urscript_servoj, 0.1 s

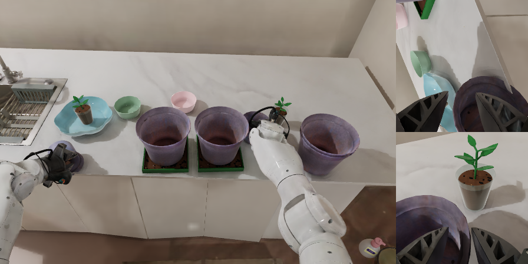R joints -26 -74 42 -29 71 18 -31, 748 -311 87, 76 -29 -58, -41 -91 -9, 25. L joints 67 -42 -84 -76 52 -33 -42, 578 403 107, 73 -22 -65, -53 42 -74, 31. Camera 3 1 877, 67 -3 -74, -3 -100 2
servoj([-0.4604, -1.2882, 0.7362, -0.5018, 1.2342, 0.3179, -0.5392]) # right
rq_move(170) # right
servoj([1.1644, -0.7316, -1.4722, -1.3324, 0.9071, -0.5729, -0.7305]) # left
rq_move(151) # left

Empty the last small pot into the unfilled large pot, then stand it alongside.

servoj([-0.4718, -1.2643, 0.7466, -0.5650, 1.2460, 0.3435, -0.5784]) # right
rq_move(168) # right
servoj([1.1358, -0.7405, -1.4570, -1.2981, 0.9225, -0.5855, -0.7197]) # left
rq_move(147) # left
